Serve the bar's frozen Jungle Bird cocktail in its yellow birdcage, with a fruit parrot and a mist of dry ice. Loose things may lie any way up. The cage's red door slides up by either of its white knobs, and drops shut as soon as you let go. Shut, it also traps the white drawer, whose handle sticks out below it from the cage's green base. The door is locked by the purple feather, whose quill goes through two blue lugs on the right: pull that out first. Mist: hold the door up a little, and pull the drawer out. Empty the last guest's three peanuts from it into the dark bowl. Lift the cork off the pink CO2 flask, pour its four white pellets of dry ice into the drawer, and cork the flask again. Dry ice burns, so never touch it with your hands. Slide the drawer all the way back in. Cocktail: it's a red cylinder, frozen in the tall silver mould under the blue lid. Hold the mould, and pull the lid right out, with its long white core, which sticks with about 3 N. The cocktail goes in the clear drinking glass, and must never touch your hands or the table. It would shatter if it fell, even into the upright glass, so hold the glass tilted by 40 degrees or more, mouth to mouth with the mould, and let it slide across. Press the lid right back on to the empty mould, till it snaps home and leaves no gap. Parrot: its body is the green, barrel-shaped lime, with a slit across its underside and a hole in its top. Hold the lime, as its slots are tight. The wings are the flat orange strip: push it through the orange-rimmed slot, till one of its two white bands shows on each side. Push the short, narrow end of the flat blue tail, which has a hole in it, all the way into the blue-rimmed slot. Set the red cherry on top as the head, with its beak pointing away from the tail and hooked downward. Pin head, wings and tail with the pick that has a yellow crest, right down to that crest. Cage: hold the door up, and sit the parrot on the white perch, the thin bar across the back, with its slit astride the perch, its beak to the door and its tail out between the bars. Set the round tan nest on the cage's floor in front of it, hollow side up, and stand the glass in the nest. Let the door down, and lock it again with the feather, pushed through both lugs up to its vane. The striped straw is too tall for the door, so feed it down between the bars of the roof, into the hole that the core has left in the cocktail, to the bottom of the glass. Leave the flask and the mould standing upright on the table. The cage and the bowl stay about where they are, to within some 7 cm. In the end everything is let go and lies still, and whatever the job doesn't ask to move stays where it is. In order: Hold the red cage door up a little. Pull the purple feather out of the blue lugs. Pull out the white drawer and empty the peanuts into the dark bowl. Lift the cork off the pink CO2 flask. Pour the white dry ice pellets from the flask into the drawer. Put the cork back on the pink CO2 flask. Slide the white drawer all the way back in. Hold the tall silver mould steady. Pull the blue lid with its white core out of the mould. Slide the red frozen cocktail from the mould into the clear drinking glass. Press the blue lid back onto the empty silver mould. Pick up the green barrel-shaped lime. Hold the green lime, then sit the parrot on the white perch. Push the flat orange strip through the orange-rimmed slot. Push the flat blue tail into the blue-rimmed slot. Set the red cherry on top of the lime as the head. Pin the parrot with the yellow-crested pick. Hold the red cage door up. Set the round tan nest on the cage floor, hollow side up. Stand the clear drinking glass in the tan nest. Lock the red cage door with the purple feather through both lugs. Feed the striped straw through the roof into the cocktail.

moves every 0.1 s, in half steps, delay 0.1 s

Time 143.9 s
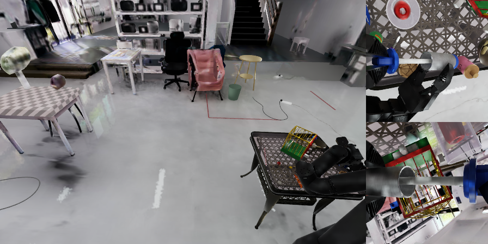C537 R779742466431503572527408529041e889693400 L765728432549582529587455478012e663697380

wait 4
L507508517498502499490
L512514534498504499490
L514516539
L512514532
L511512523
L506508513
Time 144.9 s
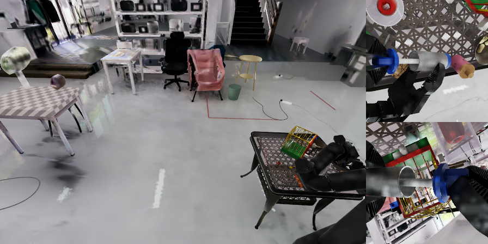C537 R779742466431503572527408529041e889693400 L768731439550582528586455477012e666698385

L507506511
L508508513
L508508513
L506506513
L506506513
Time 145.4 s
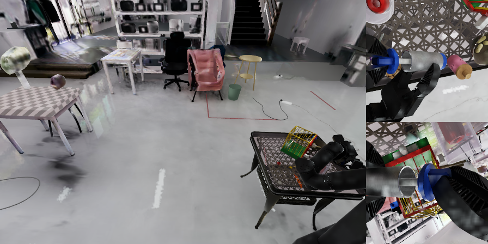C537 R779742466431503572527408529041e889693400 L770733443550582528586455477012e668699387

L506506513
L504506508
L501502503
hold
hold
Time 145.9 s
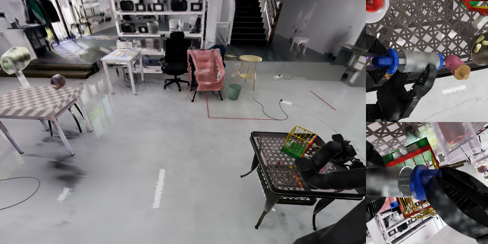C537 R779742466431503572527408529041e889693400 L771734445550582528586455477012e670699389

hold
L502502501
L503504503498502499490
L502504505
L504504508
L504504508
L504504508
L503504510
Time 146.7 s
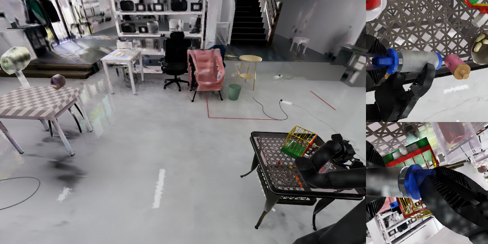C537 R779742466431503572527408529041e889693400 L772734446551582527586455477012e671699390

L506506508
L507506511
L507508511
R499496497 L505506510
R497496497 L502504507
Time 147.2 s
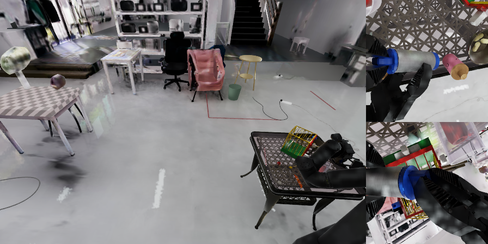C537 R779743466431503572526408529041e889693400 L773736448551582527586455476012e672700392

R497498497 L501502503
R498498495
R497498497
R497498497
R498498495
R498496495
R497496497
R497496497
R496498494
R496498494
R497496497
R497496497
R496498494 L499500502500500500524
R496498494 L499500502500500500524
R497498497 L499500502500500500520
L497500503500500500508
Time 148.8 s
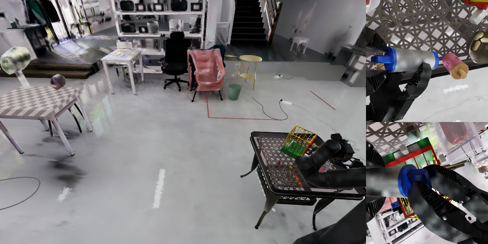C537 R779742466431503572526408529041e889693400 L774736448551582526586454476030e672700392

hold
hold
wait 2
L482480483
L467462465
R504502501 L466450457
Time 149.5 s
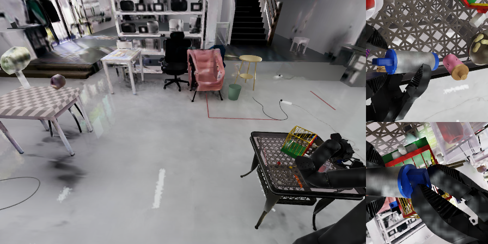C537 R779742466430502572527408529041e889693400 L771733447551582526586454477035e670699391

R503502503 L467450455
L482472473
R504502501 L495492490
R504502501 L502500494
L502500494
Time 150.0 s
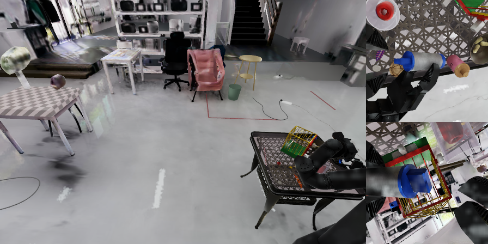C537 R779742466430502572527408529041e889693400 L766726441551582527586454476035e664695386

R504502501 L502500494
R504502501 L502500494
R502502501 L502500494
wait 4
R511506504486504510490
R521512507473506518490
R525514508470506519490
R525514507472508520490
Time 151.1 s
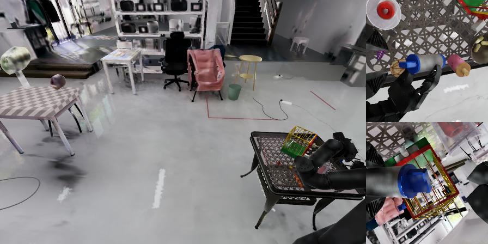C537 R781743466432506573536416540041e890691400 L766726440551582526586454476035e664695386

R525514507471508522490
R525514507469508521490
R527514507470508519490
R525514507472506520490
R525514507472506520490
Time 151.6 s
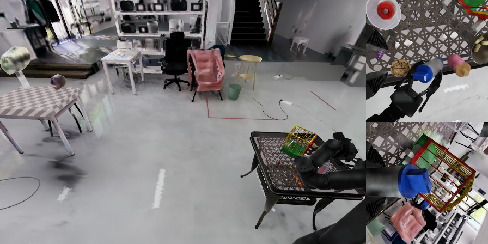C537 R788747468436514576555439558041e892688400 L766726440551582526586454476035e664695386

R527514507470508519490
R526514505469508521490
R526514505471506522490
R525514507472506520490
R527514507470508519490
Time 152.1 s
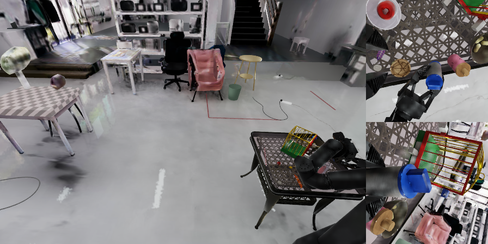C537 R795751470438524575570473567041e894684400 L766726440551582526586454476035e664695386

R525512507471508522490
R524514504471506522490e505492491
R518520504481504512490
R511520504492502506490
R504518501494502504490
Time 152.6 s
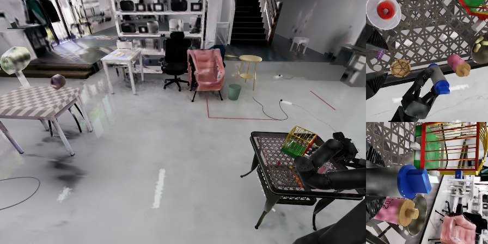C537 R800755471438530572575497566041e895683400 L766726440551582526586454476035e664695386

R504516501495502502490
R500508500
R499508502
R497510501
R498510499
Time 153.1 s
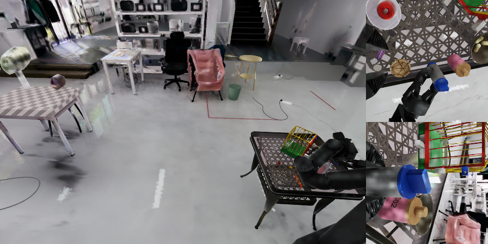C537 R801759471438531572576500565041e894685398 L766726440551582526586454476035e664695386

R498510499
R497506501
R497502501501500503526
R498500499499500502526
R498502499500498500523
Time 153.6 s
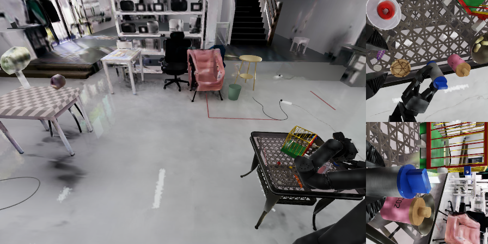C537 R801760471438530572576501565056e893687397 L766726440551582526586454476035e664695386

R500500500500498500510
hold
hold
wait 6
L498516487505510510500
L495532473508522520500
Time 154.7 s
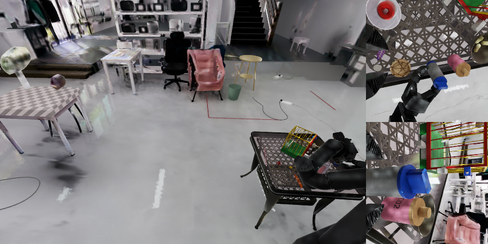C537 R801760471437530572575501566065e893687397 L765728439549583526587457474035e665695387

L497536465509528524526
L496534469510528525526
L498536470511528523519
L496536469511528523507e504480531
L496534469509526522500e502476532
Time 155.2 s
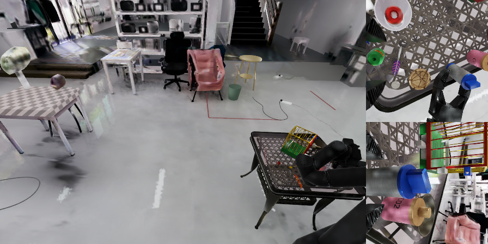C537 R801760471437530572575501566065e893687397 L764737431538590523585477452060e667695391

L496526475509522518500
L498522480507518515500
L499512489504510508500
L501508492502508505500e497476520
L499510491504510508500e496470524
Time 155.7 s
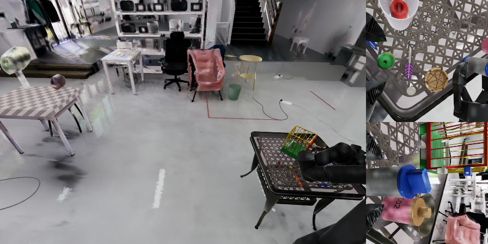C537 R801760471437530572575501566065e893687397 L763742426530593523578490439060e668692396

L496510492505510510500
L499510491504508508500
L499510491504508506500
L499510491504510506500e502478520
L501508492502508505500e502472524
